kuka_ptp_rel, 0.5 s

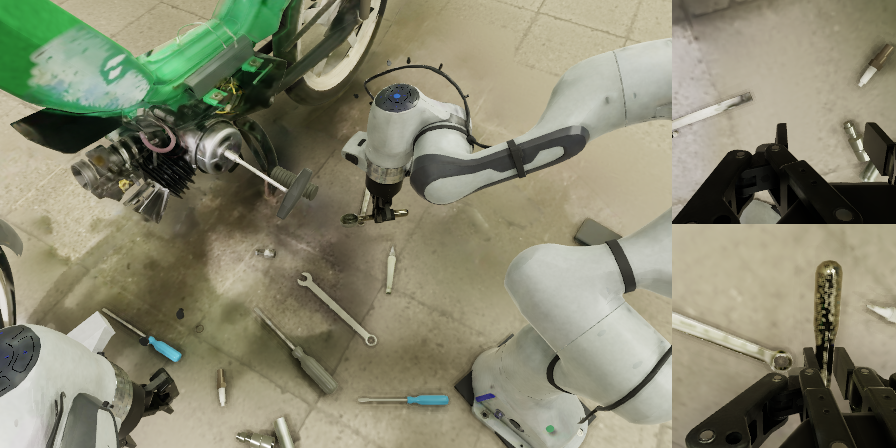R joints -95 56 85 -145 -72 121 -20, 426 -326 73, 2 0 -100, -89 46 -1, 18. L joints -27 -41 18 -167 14 126 150, 298 244 196, 0 0 -100, 14 -99 0, 59. Camera 50 86 904, 42 -33 -85, -61 -79 0

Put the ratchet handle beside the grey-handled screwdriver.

R: PTP_REL {A1 -2.61, A2 -0.68, A3 7.79, A4 -11.08, A5 0.62, A6 1.30, A7 21.90}
R: GRIP(0.0)
L: GRIP(59.0)
